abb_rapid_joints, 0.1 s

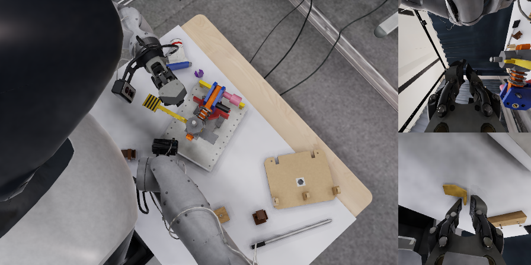R joints -51 -68 -6 -92 -46 38 66, 166 -35 12, 1 0 -100, 72 -69 0, 18. L joints 48 -55 -16 -57 109 54 83, 305 77 261, -19 -97 17, 15 -20 -97, 0. Camera 142 -192 1115, 17 20 -96, 76 -65 0
T_ROB_R: MoveAbsJ [-51.2,-67.9,-5.7,-91.8,-46.3,37.6,66.4], vmax, fine, tool0;
T_ROB_R: g_MoveTo 17.9;
T_ROB_L: MoveAbsJ [48.0,-55.2,-15.9,-57.0,108.7,54.2,82.7], vmax, fine, tool0;
T_ROB_L: g_MoveTo 0.0;

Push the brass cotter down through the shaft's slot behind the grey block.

T_ROB_R: MoveAbsJ [-51.3,-68.1,-5.7,-91.7,-46.4,37.6,66.3], vmax, fine, tool0;
T_ROB_R: g_MoveTo 16.7;
